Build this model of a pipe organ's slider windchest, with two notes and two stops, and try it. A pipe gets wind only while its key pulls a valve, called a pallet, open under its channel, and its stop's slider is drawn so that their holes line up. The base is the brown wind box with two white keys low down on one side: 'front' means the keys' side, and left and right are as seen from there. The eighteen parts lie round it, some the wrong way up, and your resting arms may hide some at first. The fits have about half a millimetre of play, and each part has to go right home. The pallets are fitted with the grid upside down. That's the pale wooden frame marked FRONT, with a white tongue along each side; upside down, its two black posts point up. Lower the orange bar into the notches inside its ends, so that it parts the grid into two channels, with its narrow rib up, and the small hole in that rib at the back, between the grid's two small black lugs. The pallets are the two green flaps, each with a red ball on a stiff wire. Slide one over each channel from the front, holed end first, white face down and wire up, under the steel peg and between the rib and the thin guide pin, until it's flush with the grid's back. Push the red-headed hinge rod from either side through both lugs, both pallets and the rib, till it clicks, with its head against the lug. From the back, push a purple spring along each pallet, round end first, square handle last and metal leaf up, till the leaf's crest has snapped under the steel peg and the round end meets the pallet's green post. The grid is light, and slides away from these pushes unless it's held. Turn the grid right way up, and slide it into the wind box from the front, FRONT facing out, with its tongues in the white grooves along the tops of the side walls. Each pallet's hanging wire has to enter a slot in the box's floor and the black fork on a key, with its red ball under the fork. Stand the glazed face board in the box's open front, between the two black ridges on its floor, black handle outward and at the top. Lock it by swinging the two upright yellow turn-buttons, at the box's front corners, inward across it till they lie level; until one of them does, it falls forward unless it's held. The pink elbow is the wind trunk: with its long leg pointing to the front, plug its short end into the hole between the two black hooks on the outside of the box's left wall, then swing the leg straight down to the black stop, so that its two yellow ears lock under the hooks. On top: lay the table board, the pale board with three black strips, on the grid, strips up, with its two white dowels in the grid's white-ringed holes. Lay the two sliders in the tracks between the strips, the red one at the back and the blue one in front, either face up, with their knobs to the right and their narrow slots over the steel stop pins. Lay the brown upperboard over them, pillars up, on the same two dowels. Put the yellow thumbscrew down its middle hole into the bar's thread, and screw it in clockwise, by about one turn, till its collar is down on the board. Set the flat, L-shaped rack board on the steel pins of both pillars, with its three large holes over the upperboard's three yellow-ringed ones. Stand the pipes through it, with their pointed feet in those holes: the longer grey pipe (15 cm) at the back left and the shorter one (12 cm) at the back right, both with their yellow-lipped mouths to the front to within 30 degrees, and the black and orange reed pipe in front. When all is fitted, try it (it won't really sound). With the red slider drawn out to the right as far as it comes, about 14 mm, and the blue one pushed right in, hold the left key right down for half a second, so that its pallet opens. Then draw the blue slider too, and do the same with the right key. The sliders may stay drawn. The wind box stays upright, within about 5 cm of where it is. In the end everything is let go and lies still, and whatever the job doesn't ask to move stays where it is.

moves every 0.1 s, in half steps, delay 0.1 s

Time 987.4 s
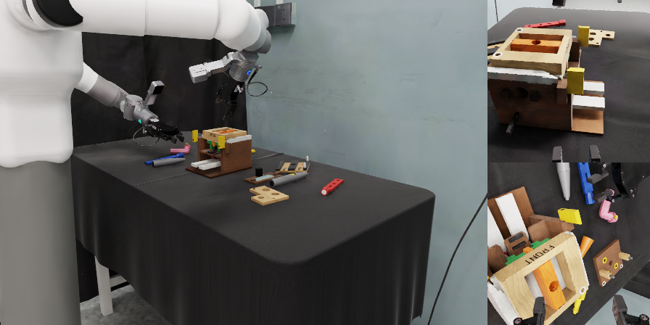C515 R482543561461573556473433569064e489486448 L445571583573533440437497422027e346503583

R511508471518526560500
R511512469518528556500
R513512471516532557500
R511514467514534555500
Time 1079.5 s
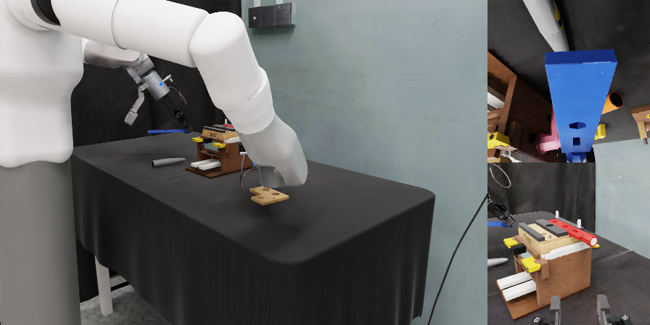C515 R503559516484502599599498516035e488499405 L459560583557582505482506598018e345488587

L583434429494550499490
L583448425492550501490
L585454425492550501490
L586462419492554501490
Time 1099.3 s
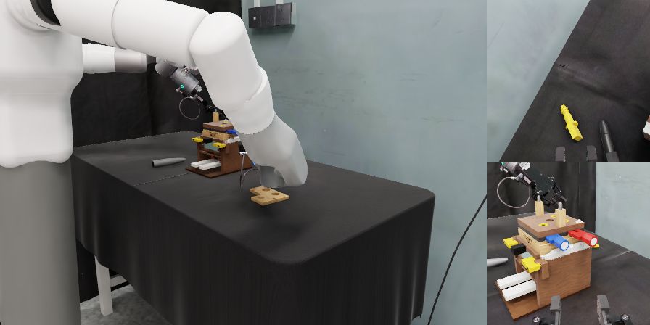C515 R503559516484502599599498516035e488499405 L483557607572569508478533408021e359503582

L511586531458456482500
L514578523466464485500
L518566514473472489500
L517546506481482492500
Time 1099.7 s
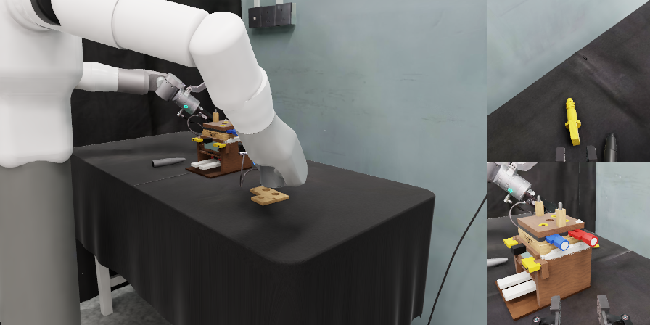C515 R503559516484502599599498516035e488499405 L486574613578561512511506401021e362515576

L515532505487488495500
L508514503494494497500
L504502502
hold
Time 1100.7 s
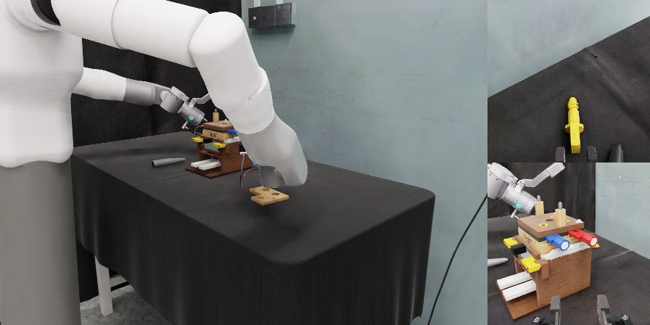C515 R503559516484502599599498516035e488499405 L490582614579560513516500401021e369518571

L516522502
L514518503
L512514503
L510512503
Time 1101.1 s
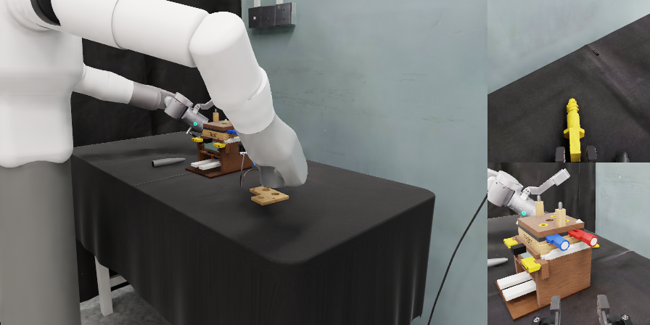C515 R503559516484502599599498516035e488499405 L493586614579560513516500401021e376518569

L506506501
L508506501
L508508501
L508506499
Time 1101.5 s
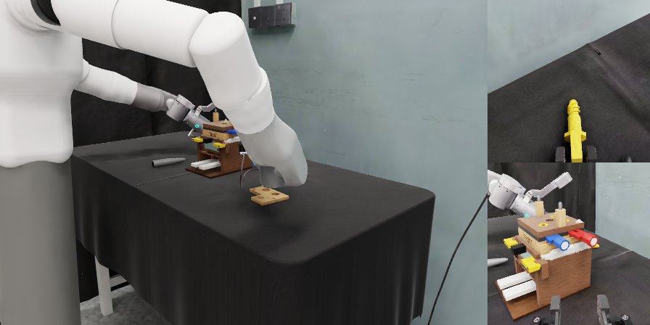C515 R503559516484502599599498516035e488499405 L495588615579560513516500401021e380517567

L506504501
L506504501
L504502500500498500479
L502500500500498500479
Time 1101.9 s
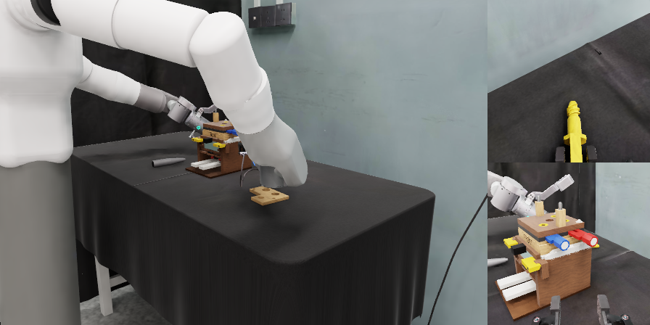C515 R503559516484502599599498516035e488499405 L496589615579560513517500401012e383517565

L500498500500500500488
L498500502500500500492
L498500502500500500492
L498500502500500500492
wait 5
L502478500
L502458500504500500491
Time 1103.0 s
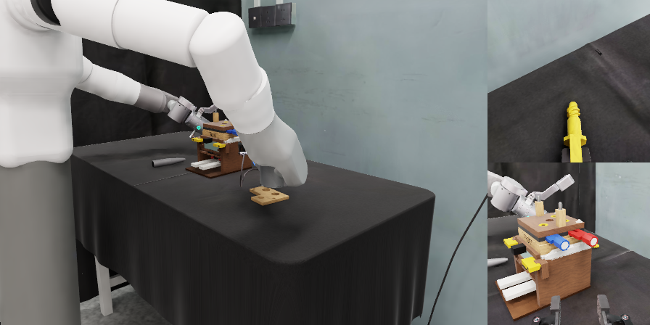C515 R503559516484502599599498516035e488499405 L496589615579560513517500401010e382517566

L502438496524508500491
L499434490542514500491
L498432482552516499491
L498434476554518498491
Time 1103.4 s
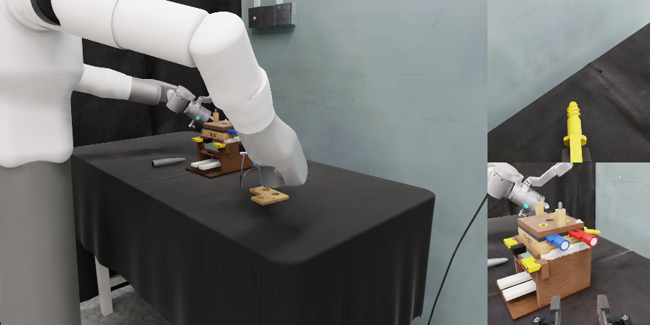C515 R503559516484502599599498516035e488499405 L496576615580556522512521403009e372517571

L497440472554518498491
L495444474552518497491
L495450472550518497491
L495450474550518495491
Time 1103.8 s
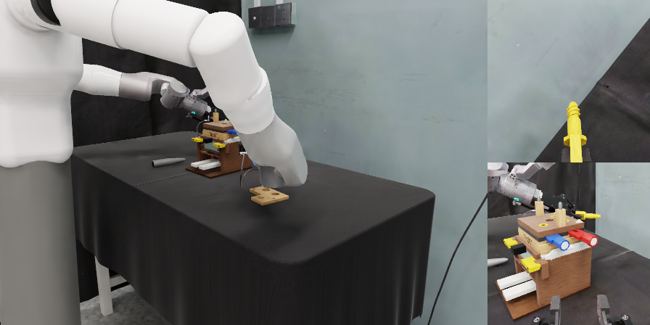C515 R503559516484502599599498516035e488499405 L495564612584544532502557418009e364515575

L497450470552520493491
L495450470552522493491
L495454468554524494491
L495452470555524492491
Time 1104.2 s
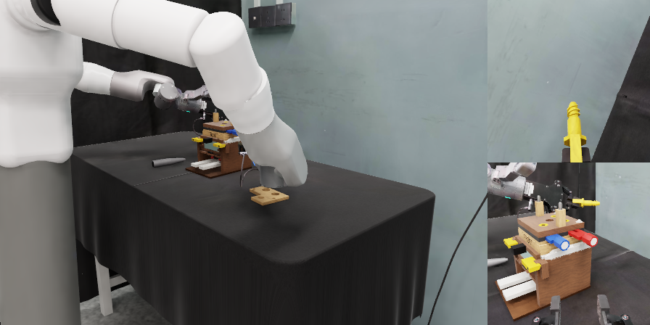C515 R503559516484502599599498516035e488499405 L494552606592524532495587451009e358512578

L495456468554524492491
L495460470552526493491
L495462470552528493491
L493464473552528495491
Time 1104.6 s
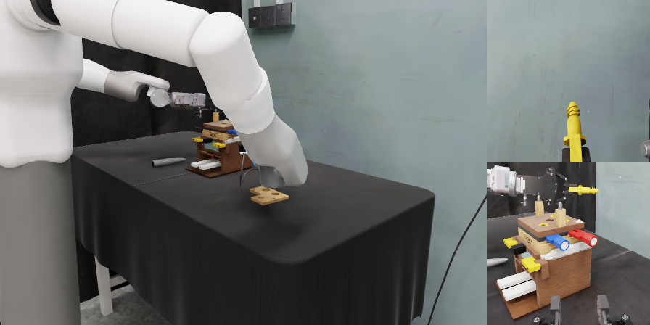C515 R503559516484502599599498516035e488499405 L494543600597509522494599484009e355508581

L493466473552528495491
L493466475552528495491
L493470475552530497491
L493470475550532497491
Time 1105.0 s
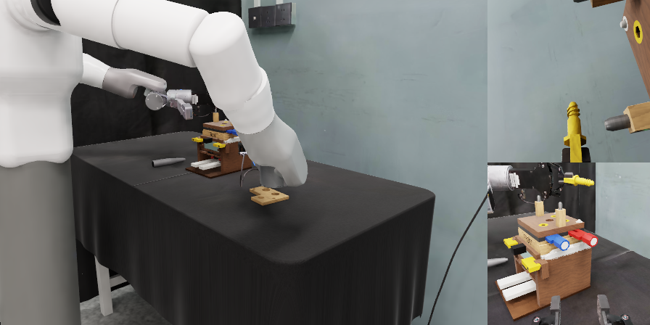C515 R503559516484502599599498516035e488499405 L492536592600500499500596528009e354503583

L493472475550532499491e503476510
L493474473550534501491
L495472474548534501491
L496474476549532503491
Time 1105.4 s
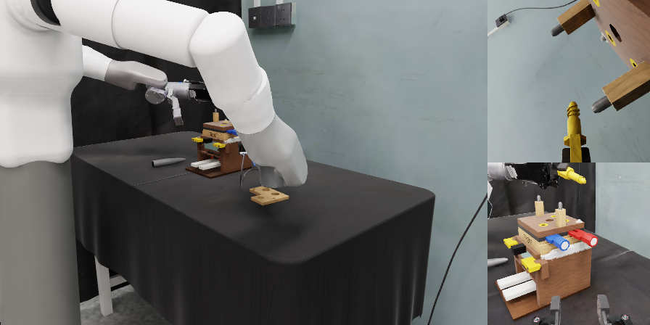C515 R503559516484502599599498516035e488499405 L490531586596506474511580559009e355496585

L495476472549534507491
L497476468549534509491
L499476470547534509491
L497480466547534511491
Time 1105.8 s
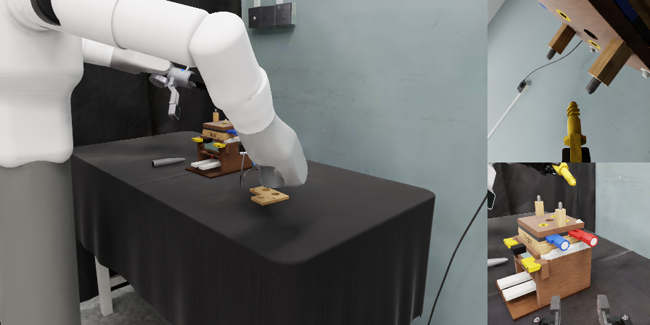C515 R503559516484502599599498516035e488499405 L488529579586525456524556579009e359487587

L497484468548532515491
L497486466548532517491
L499490466548532519491
L499494466548528519491
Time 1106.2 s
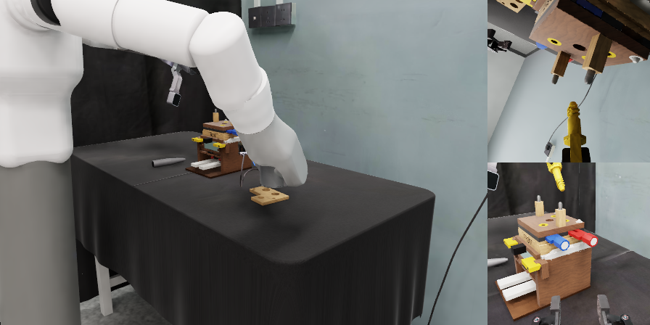C515 R503559516484502599599498516035e488499405 L487528574573549451536534587009e364477587

L499498468546526521491
L495506468547524525491
L497518474547522525491
L498528476545520524491
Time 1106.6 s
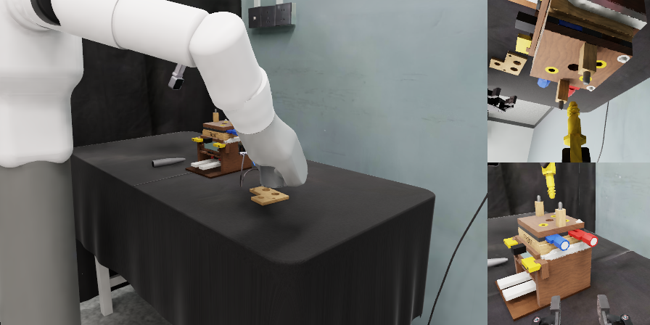C515 R503559516484502599599498516035e488499405 L486531569552578464549508587009e373466583

L500538484530512517491
L501542490517508510491
L498530496507504505491
L500512496
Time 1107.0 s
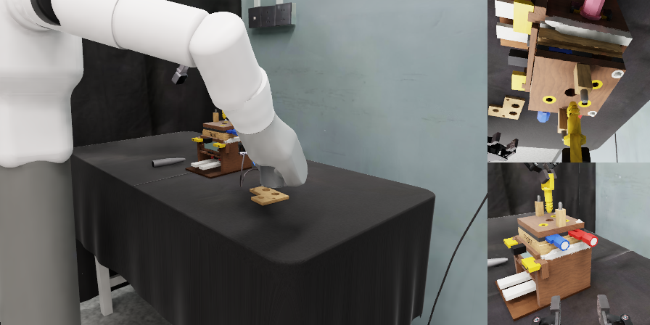C515 R503559516484502599599498516035e488499405 L485537567543586473553500585010e380462580

hold
hold
L500502496
L500502496
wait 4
L500502498
L502504500498498498491
L502508500
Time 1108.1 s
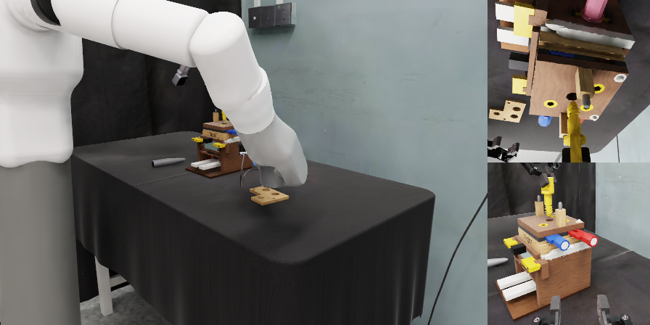C515 R503559516484502599599498516035e488499405 L486538566543586473554500584010e380462580

L500510502
L500510502
L500510502
L500512504
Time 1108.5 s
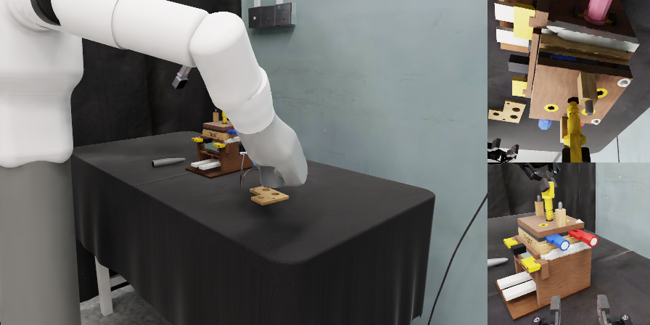C515 R503559516484502599599498516035e488499405 L486540566543586473553500585010e380464580

L500512504
L500514504
L500514504
L500500500
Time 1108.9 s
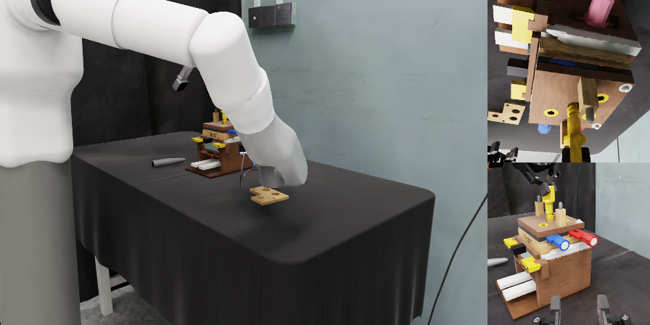C515 R503559516484502599599498516035e488499405 L486542566543586472553500585009e381465580

L500500500
hold
hold
hold
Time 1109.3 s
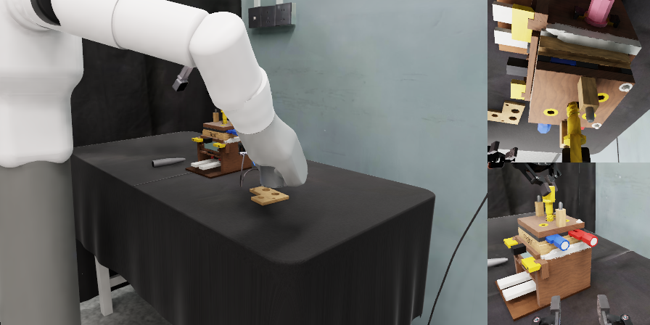C515 R503559516484502599599498516035e488499405 L486542566543586473553500585009e381465580

L500498502
L500496502
L498496504
L499496506500500498492
L499496506
L499496506
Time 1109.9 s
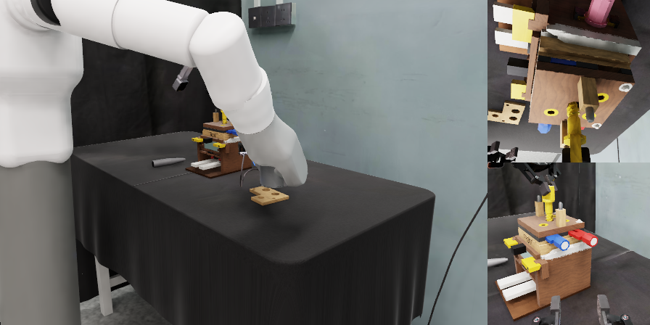C515 R503559516484502599599498516035e488499405 L486541566543586472553500585009e380464580

L500498504
L500498502
hold
L500496504
L500496504
L502498502
hold
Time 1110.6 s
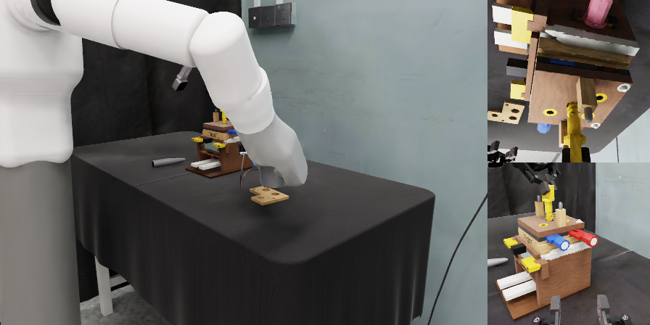C515 R503559516484502599599498516035e488499405 L486541567544586473553500585010e380465580

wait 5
L502504500
L500506500
L500510500
L498514500
L498516500
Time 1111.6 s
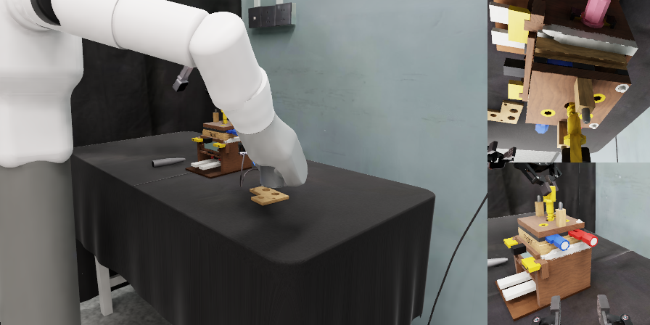C515 R503559516484502599599498516035e488499405 L486542567544585472553500585010e380465580

L500500500
L500500500500500500491
hold
hold
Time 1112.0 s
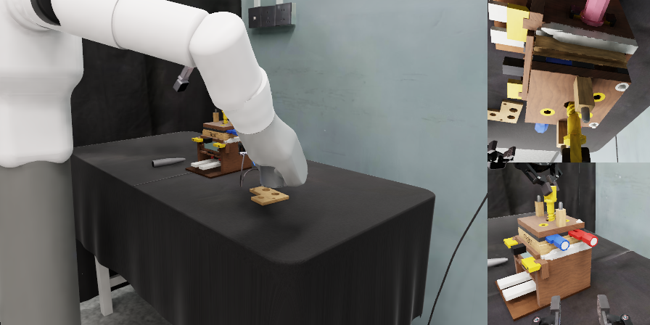C515 R503559516484502599599498516035e488499405 L487542567545585472553500585009e381465580

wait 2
L500504500
L500504500
L500504500
L502504502
L502504500
L500504498
L498504498
L496504498
L496504500
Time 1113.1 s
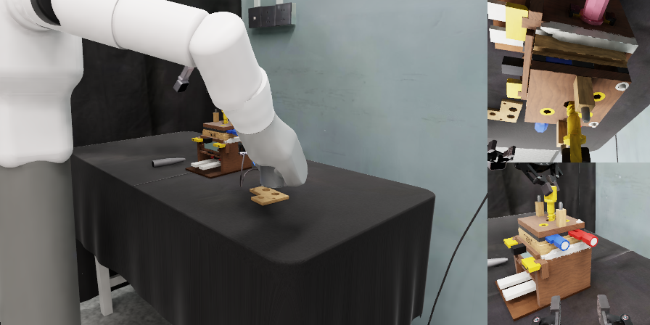C515 R503559516484502599599498516035e488499405 L487542566545585472553499585009e380465580

L494504501
L496504502
L496504504
L498504504
L500504502
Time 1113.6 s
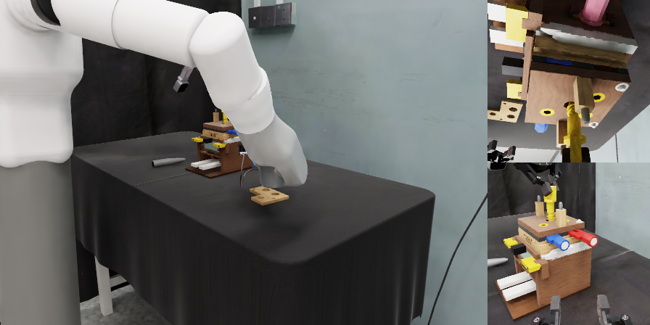C515 R503559516484502599599498516035e488499405 L487542567545585472553499585009e380465580

L502504500
L502504500
L500504500
L498504500
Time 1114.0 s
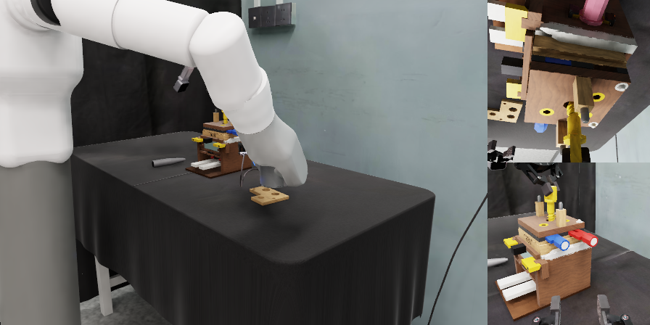C515 R503559516484502599599498516035e488499405 L487542567545585472553499585009e380465580

L498504500
L498504500
L498504500
L498504500
L498504500
L498504500
L498504500
L498504500
L498500500
L498496500
L496496500498498498492
L492496499495498494492
L494498501
L496500498
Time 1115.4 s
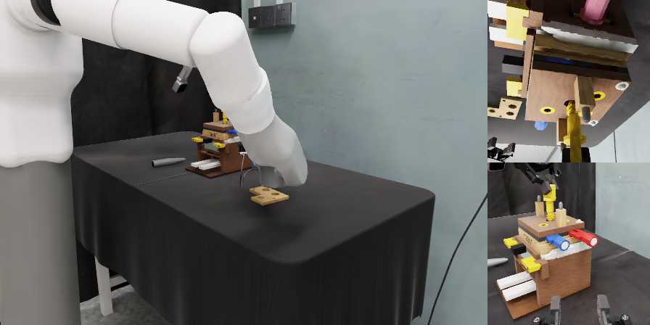C515 R503559516484502599599498516035e488499405 L486541567547584472553499585010e379465581

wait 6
L500504500
L500506500
L500510500
L500514500
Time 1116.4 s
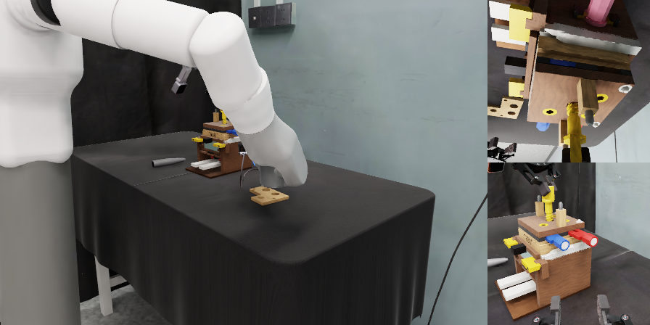C515 R503559516484502599599498516035e488499405 L486542566547583471553500585010e378466581

L500516502
L500516502
L500516502
L500516500
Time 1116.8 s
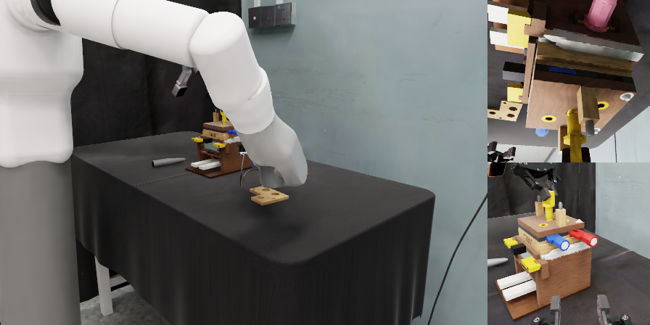C515 R503559516484502599599498516035e488499405 L486544567547583471553500585010e378467582

L500516500
L500514500
L500516500
L500516500
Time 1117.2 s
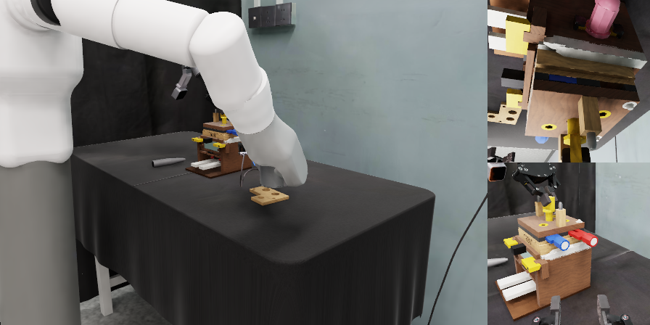C515 R503559516484502599599498516035e488499405 L486547566547583471552500585010e379468582

L500512500
L500506500
L500504502
L500504502
L500504500
hold
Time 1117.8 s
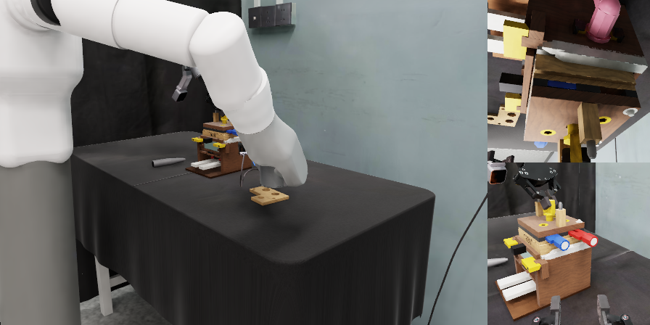C515 R503559516484502599599498516035e488499405 L486548567547583471552500585010e378469582

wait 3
L502500502500468500491
L503500506500436500491
L498498502500430498491
L502494500500438498491
